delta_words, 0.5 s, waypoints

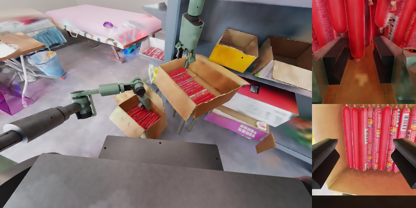R 143 303 526, 4 98 21, 43 17 -89, 59. L -85 753 542, 10 99 10, -70 0 71, 28. Base. Head 5 52. Camera 876, 0 79 62, 100 0 0

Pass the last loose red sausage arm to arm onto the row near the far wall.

R right 19 up 16 away 4 tipnear 4 cw 1 tipright 4 open 17 L down 3 tipnear 1 ccw 1 open 2 B500500501 E499500
